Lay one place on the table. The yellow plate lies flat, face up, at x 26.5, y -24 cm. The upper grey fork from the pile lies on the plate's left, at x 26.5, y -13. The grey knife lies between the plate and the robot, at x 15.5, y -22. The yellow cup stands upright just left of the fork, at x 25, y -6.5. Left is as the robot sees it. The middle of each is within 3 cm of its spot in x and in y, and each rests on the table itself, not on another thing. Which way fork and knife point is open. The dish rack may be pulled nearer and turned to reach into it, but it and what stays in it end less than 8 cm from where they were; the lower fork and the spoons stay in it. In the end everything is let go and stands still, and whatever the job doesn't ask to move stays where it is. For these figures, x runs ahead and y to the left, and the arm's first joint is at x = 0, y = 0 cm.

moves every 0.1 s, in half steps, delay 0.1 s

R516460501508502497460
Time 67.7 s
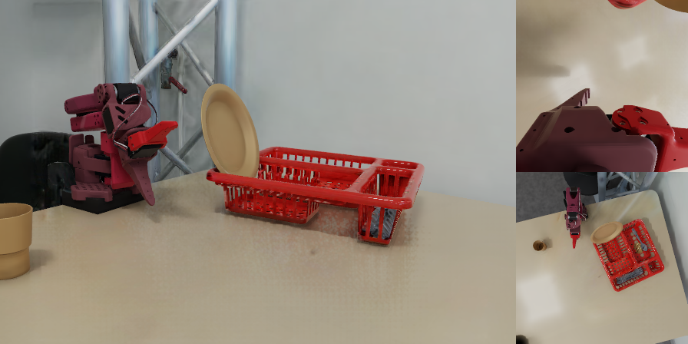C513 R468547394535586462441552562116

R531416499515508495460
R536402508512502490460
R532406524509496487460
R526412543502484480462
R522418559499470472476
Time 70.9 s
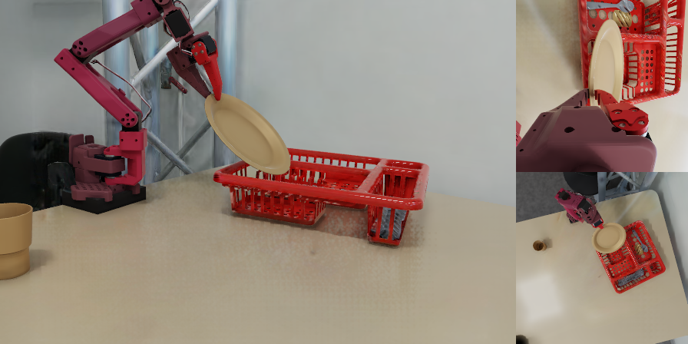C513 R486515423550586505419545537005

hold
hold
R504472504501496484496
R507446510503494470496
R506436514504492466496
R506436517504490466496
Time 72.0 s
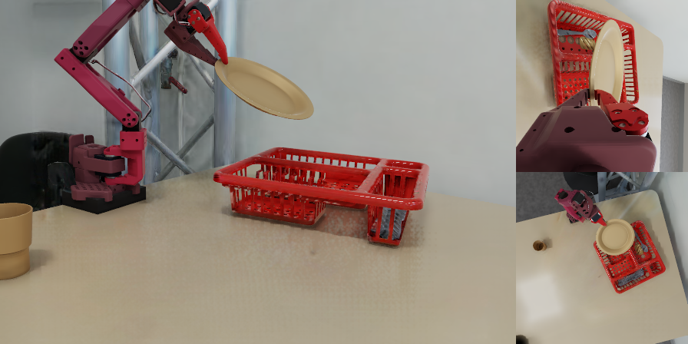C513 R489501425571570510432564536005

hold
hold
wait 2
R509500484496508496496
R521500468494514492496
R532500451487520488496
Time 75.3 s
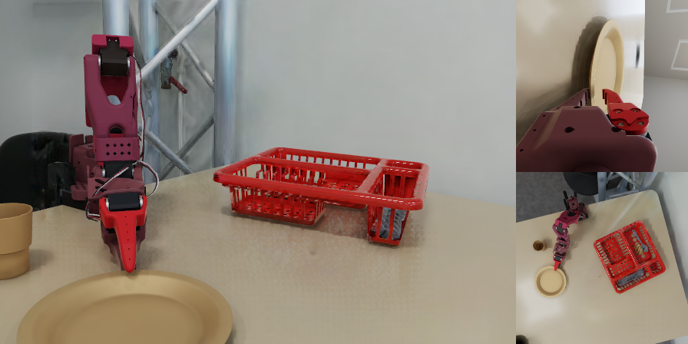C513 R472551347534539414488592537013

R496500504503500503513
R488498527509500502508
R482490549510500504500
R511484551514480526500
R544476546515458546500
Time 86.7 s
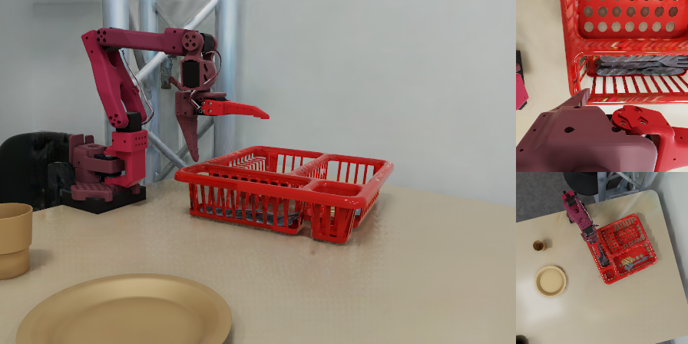C513 R482537407501600499408501539115

R496556502510500534500
R496556502510500534500
R499550501507500522500
R501542501503500511500
R501534501502500507500
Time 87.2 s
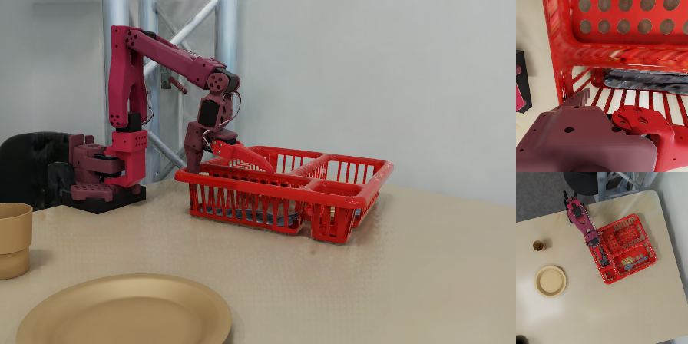C513 R481549407478597505410478538115

R500528500502500507500
R499518501
R501516501500500500500
R504516498498500496500
R503516500498500496500
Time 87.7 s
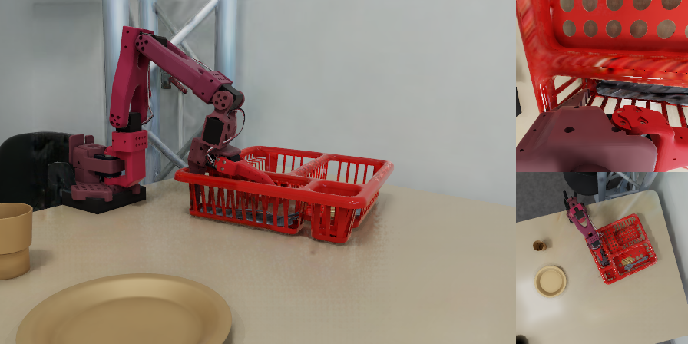C513 R483554407478597505410478538115

R501512499497500489500
R506508497495502482500
R510502495493500478500
R510500495493500478500
R504500498495500487500
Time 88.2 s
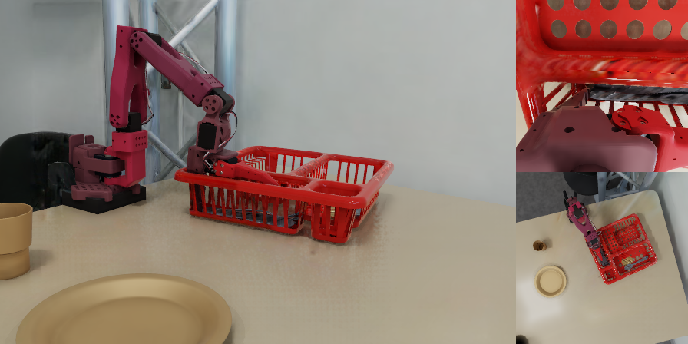C513 R484556406492600501408493538115

hold
hold
hold
R500504500
R500508500
R500506500
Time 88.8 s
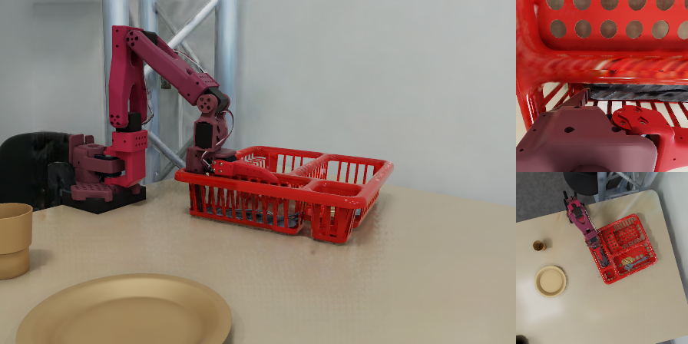C513 R485556406497600500408497538115

R499504501
R499504501
R499504499
R497504500
R499504501
R499504501
R497504500
R503502497498500493500
R510502495495500485500
R508502497495498485500
R504500498497498489500
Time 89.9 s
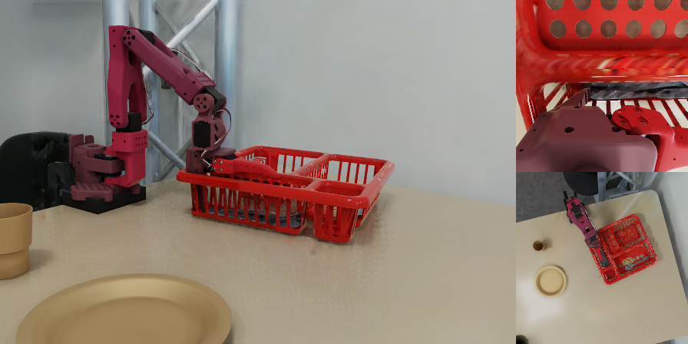C513 R486556406503600498408504538115

R503498500497498492500
R501498499
R503496497
R503494500498498496500
R504490498497498494500
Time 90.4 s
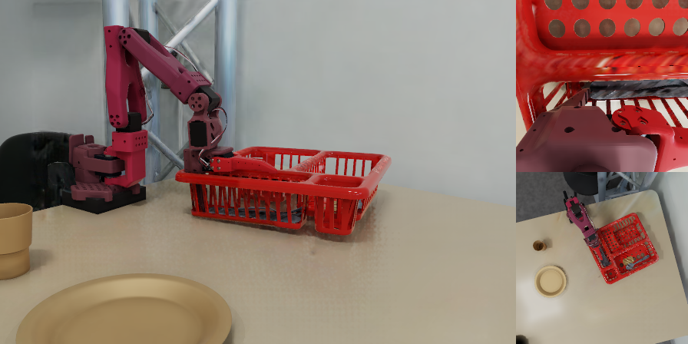C513 R486555406507600497407508537115

R503486497497498494500
R506484497498498493500
R507482495498500493500
R508480497497498489493
R508478497495498487493
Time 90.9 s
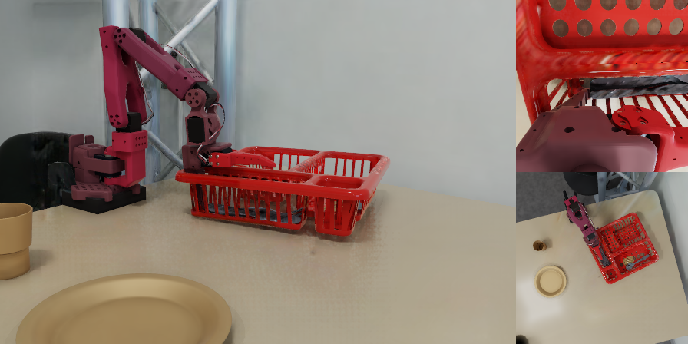C513 R486554406510599496407511536115

R510478495495498485485
R510478495495498485488
R511476494494498483477
R512476492494496480483
R512476492492498479473
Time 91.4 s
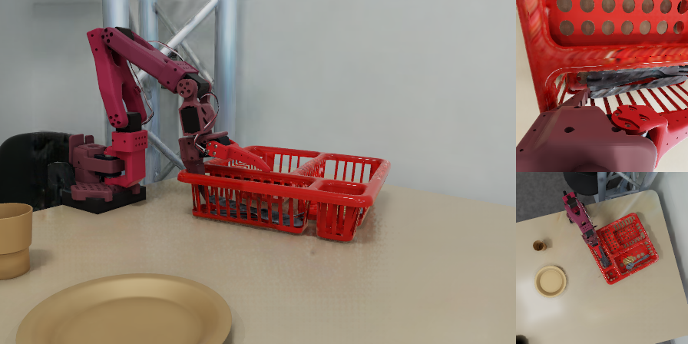C513 R488550405521597492408522533090

R508478494492498479481
R510476495490498475472
R510476495490498472481
R510476495489498471473
R508476494489498471481
